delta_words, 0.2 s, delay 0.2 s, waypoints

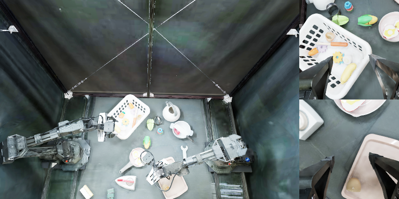R 49 1163 105, -28 96 5, 67 16 73, 58. L -164 1034 336, 67 72 19, 0 26 -97, 62. Camera 1247, 2 89 45, 100 -3 0

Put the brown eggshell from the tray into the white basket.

R right 47 down 4 near 52 tipnear 2 cw 1 tipright 9 close 1 L left 23 up 15 away 25 tipnear 1 cw 3 tipleft 11
